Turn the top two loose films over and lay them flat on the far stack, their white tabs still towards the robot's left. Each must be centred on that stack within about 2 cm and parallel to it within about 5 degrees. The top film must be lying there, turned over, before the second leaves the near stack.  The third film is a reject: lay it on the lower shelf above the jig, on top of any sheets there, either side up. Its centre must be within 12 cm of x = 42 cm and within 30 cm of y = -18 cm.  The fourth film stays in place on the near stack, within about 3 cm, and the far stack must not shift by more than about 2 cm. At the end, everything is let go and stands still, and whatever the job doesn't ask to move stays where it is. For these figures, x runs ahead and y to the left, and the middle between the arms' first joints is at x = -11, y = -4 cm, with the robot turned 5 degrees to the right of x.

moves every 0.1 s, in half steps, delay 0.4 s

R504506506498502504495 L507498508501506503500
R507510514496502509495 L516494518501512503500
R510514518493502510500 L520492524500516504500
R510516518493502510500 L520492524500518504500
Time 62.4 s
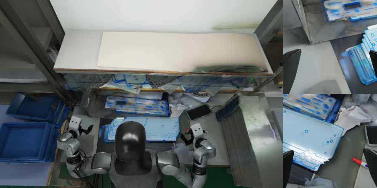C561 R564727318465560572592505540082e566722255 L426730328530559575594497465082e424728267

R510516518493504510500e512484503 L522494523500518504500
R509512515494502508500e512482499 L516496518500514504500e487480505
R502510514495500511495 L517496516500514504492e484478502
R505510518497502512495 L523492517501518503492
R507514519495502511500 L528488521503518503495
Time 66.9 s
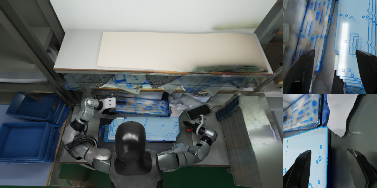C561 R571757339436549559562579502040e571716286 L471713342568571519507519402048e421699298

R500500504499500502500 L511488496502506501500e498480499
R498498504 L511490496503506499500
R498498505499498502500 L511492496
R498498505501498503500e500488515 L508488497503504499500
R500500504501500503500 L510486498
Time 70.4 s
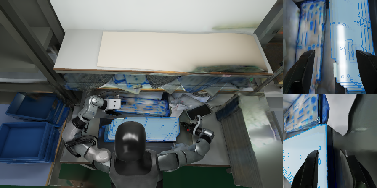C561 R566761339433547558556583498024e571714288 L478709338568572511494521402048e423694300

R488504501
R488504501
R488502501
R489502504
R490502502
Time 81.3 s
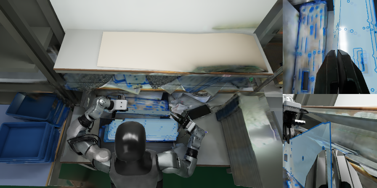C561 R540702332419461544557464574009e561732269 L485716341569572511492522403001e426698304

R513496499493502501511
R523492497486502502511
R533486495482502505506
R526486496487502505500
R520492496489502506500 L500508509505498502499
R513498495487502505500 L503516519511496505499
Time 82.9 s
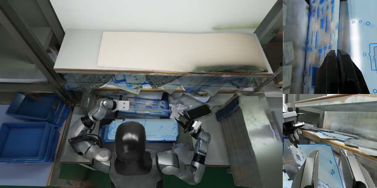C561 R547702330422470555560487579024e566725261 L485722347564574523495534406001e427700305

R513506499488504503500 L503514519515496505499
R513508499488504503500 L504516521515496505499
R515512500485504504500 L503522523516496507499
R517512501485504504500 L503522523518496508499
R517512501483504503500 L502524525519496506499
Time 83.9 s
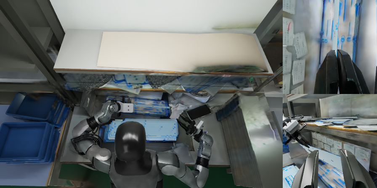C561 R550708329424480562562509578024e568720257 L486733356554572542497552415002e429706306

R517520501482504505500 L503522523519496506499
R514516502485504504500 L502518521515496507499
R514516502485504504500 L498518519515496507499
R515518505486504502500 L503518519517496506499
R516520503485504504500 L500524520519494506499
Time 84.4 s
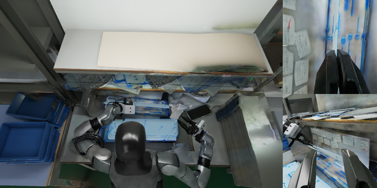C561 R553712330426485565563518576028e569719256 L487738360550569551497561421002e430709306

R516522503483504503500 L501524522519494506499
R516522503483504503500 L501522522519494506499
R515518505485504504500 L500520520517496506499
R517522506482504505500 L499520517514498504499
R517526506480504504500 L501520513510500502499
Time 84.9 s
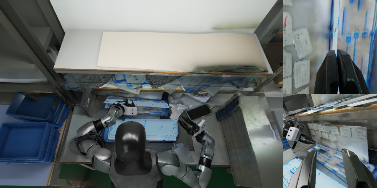C561 R555716331427491568563528572028e570717256 L488744363545566560496568427002e432713307

R519530506480506504500 L501522512509500500499
R519530506480506506500 L501522512509500500499e508524493
R515522505483504503500 L502516510509502500499
R515522505483504503500 L503500508506502501514
R517524506483504503500 L500496504502502501508
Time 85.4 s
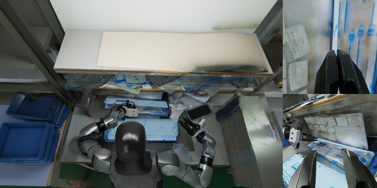C561 R557722331428498569563539567028e571716257 L487750366542562566496574433002e434716307

R519528506480506504500 L501494503
R519532506478506505500 L502492505
R515526505483504503500 L502490505
R515524507483504503505 L501496503500502500506
R515526505480504504505 L503500497500502500506
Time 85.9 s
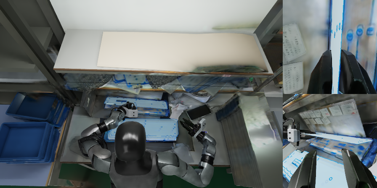C561 R559728333429505570563549560028e572715259 L487754367542561567496575434009e435719306

R517530506479504504500 L502506496497500501500
R517532506479504504500 L501508494
R515526505483504503500 L501508492496500500500
R516528503481504503500 L501512492494502499508
R516530503479504502500 L503514493491502500508
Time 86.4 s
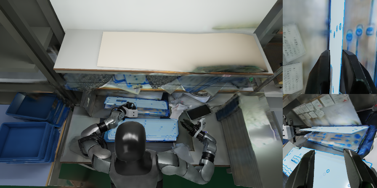C561 R561734334430513570562559551033e573715262 L487754367542561567495575434013e435719306

R516534503477504503500 L503518493489502500505
R516536503477504503500 L501520492487500501500
R514526502482504501500 L502512495491500500500
R514526502482504501500 L502512495489500500505
R514528502479504502500 L502514496485502500505
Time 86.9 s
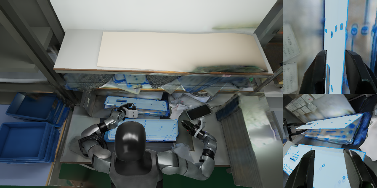C561 R563740335430520569561568541033e574714267 L487756366542564565495573431021e435719306

R516532503474504504500 L502518495480502500500
R515532500474504504500 L504518495480502500500
R515534500474504504500 L502520495478500501500
R516536498472506503500 L502518495476500500500
R516538498468506503500 L502520495473500501500
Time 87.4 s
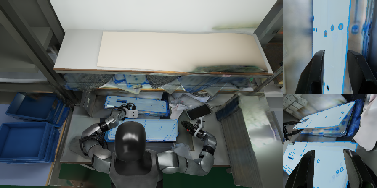C561 R564746337431528566559575531033e574714272 L487760365541570558494566425026e436719307

R515530496475504502500 L502514496480500500500
R513528495475504502505 L501506487489500500500
R512530492471506502505 L499496478
R511524494475504502500 L502486472498502499508
R510518493482504501500 L501478474498500499508
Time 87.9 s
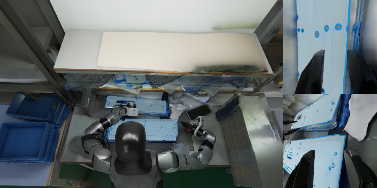C561 R565753338430536562556581515033e573714279 L487764365540579546493552415026e439719309

R510516492487504499500 L503476475
R507510494491502500500 L504476477
R505506498493502501500 L503482484
R505506498 L502482486499500497506
R504504495 L501482487501500498506
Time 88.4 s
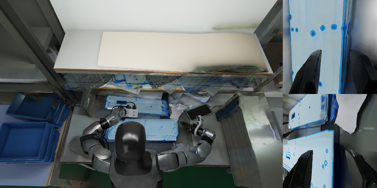C561 R566757338430544557554584502037e572714286 L487763361539581544493550414033e437718308

R503502497 L501480487
R503500499 L501482487
R504498502 L500482489
R504498502 L500482491
R504498502 L501484492
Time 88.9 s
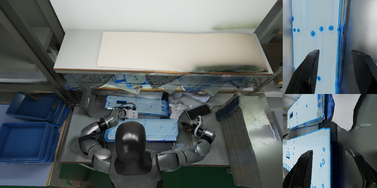C561 R567759337430545555554584498037e572714287 L487759357540581544493550414038e435716307

L501484494
L501486494
L500486496
L501486494
L501486494
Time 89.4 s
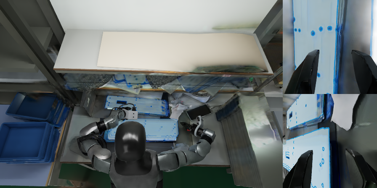C561 R567758337431546556554584498037e572714287 L487757355540581544494550414038e434716307

L501488494
L500488496
L500488496
L500488496
L501488494
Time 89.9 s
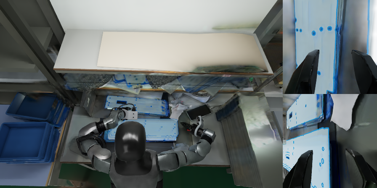C561 R567758337431546556554584498037e572714287 L487755354540581544494550414038e433715307

L500486496
L500488496
L502490496e499506497
L501494498
L501494503
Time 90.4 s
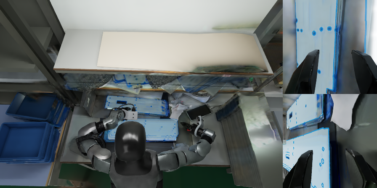C561 R567758337431546556554584498037e572714287 L486753353540581544494550414038e433714307

L501494503
L501496503
L502496501
hold
hold
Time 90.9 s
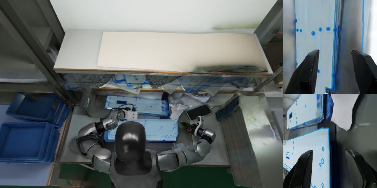C561 R567758337431546556554584498037e572714287 L486752352540581543494549413038e433715307

hold
hold
R496504500500500500487 L497488497496502498500
R491506500500500500487 L494478493494502495500
R487508499503500499492 L494470489493504492500
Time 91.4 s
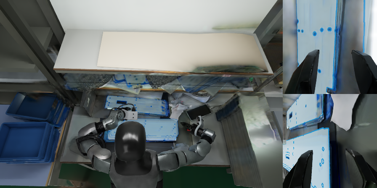C561 R567758337431546556554584498037e572714287 L487752352540581544494550413038e433715307

R482506501 L496470485491504491500
R480506504 L497468488491504491500
R480504506 L497468488491504491500
R481506503 L495468487493502492500
R484506502 L495470487493502492500
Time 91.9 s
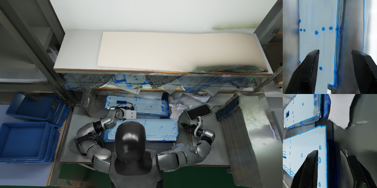C561 R567760337432547555556583498025e572714286 L485748352542581541494548412038e431713306

R486504502 L495470487492502494500
R488504503 L495470487490502493500
R488504501 L495470487490504493500
R487502501 L493470486491502491500
R487502501 L494468489491504491500
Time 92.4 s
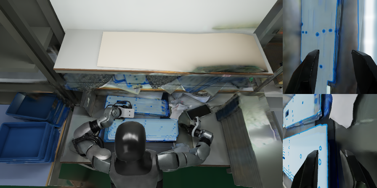C561 R564761337432547556556583499024e572716284 L484741350547580536495544410038e429710305

R486502502 L492468488491502491500
R488502503 L494468489491502491500
R488502501 L492472490492500494500
R491502500 L493472490492502494500
R491500500 L492472490490502493500
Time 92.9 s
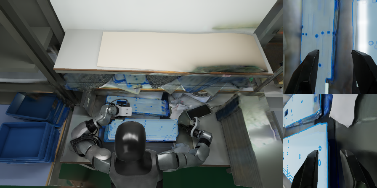C561 R562762337432547556556583499024e572717283 L483734347552580531494539408038e427707304

R493500501 L492470490491502491500
R493500501 L492468488491502491500
R493500501 L492466488491502491500
R493500501 L492466488491502491500
R496500500 L492468490491500491500
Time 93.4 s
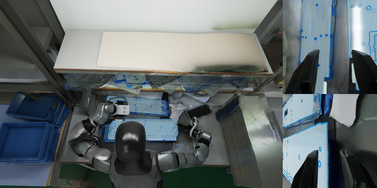C561 R562763337432547556556583499024e572717282 L482728345556579526494535407038e426704303

R496500500 L493472490491500491500
R498500499499500502476 L493474490490500493505
R498500499499500502476 L493476492490500493505
R500500500500500500490 L493478492492500494500
L494482493492500494500
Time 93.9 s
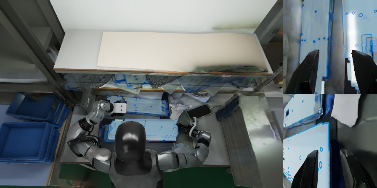C561 R561763337431546556555584499024e571717282 L481721342560577521494531405038e425701302

L494482493494500495500
L494484495494500495500
L494484495494500495500
L495486496494500495500
L497486497494500495500
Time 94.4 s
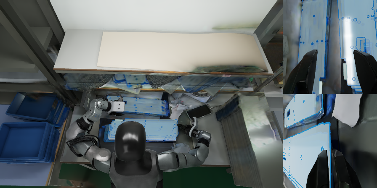C561 R560763337431545556554584499004e571718282 L480716341563576517493527404043e424699302

L497488497495500496500
L495488496495500496500
L495490496495500496500e493484490
L497490497495500496500e493482490
L498494495494500495500
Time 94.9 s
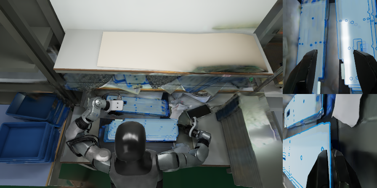C561 R560763337431545556554584499004e571718282 L479713340565575515493525403043e424698302

L500496496493500497500
L497494497495498498500
L497494497493498497500
L495494496493500497500
L495492496494500495500
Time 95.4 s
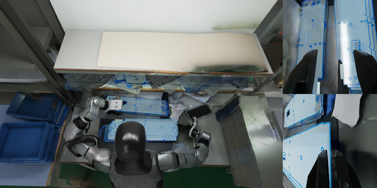C561 R560763337431545556554584499004e571718282 L478711339566574513493524403043e423696301

L497492497495500496500
L499494497
L498496499e495486491
L498496499e495488491
L498502499495498498500
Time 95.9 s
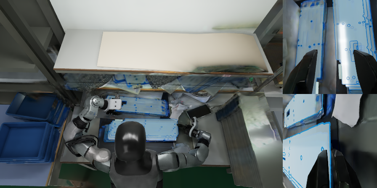C561 R560763337431545556554584499004e571718282 L478709339567573512493522403043e423695301

hold
hold
hold
R500488500
R500476500
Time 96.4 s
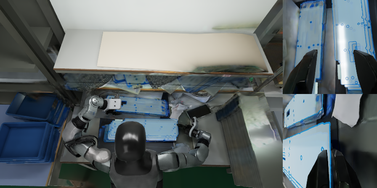C561 R560763337431545556554584499004e571717282 L478709338568573511493521402043e423693300

R497470501
R496462505508498501497
R493456506514496502497
R495452506520496500497
R494450508522496499497
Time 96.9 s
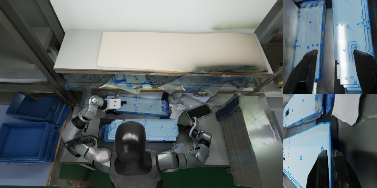C561 R561762337432547556556583498004e572717281 L478709338568573511494520402043e423693300

R493450510524498500497
R493448510524496500497
R493448510524496500497
R492450507525496498497
R492448507525496498497
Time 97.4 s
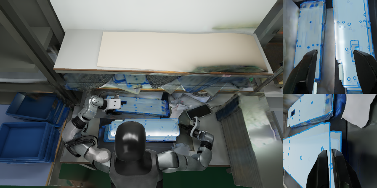C561 R561756336432544558557582505004e574715276 L478709338568573511494520402043e423693300

R492452507522496499497
R490454507522496499497
R490454507524498500497
R489450506527496499497
R487450505527496499497
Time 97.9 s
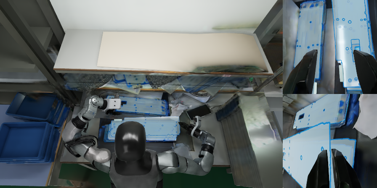C561 R560748336432538563560578518004e574714271 L478709338568573511494520402043e423693300

R489458504522496501497
R490458502522496501497
R490456502522496499497
R487452501525496498497
R487452501527496499497
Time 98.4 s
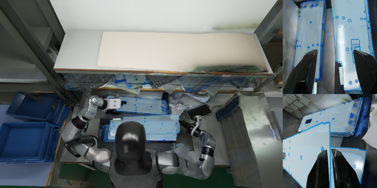C561 R559741336432530567562573529004e574714267 L478709338568573511494520402043e423693300

R488462501520498500497
R488464501520496500497
R487460499522496499497
R486456498525496498497
R486456496526496496497
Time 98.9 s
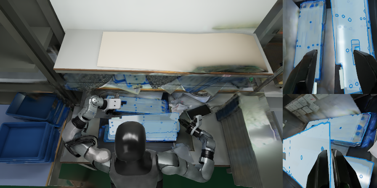C561 R557734336432523569563567540004e574714264 L478709338568573511494520402043e423693300

R486456498528496497497e491516491
R485458495528496495497e488518492
R485460495527494494497
R485464495525494494497
R485466495525494494497
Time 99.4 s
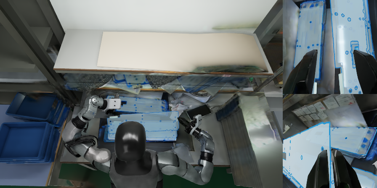C561 R554728336431514571564559550004e572715261 L478709338568573511494520402043e423693300

R483464494527494494497
R484462493529494493497
R487470494524496495497
R485470493525496494497
R481466494527496494497
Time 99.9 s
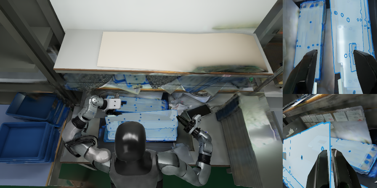C561 R551721336430504571564546561004e570719260 L478709338568573511494520402043e423693300

R479464493529494493497
R479464493534494493497
R480466491535494491497
R482470492530494492497
R478472490533492491497
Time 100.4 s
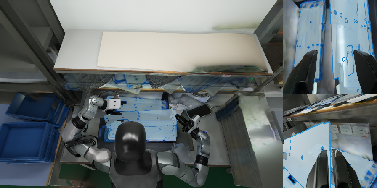C561 R549715335429494570565532569004e568721259 L478709338568573511494520402043e423693300

R478472490537492490497
R480480491529494493497
R482480492530494492497
R480480491535492490497
R480480491543492488497
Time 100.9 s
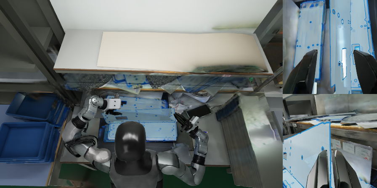C561 R545708334426481565564511576004e566725261 L478709338568573511494520402043e423693300

R482484492543492488497
R486488492543492488497
R488492492543492488497
R492500494526496492497
R493504497511496494497
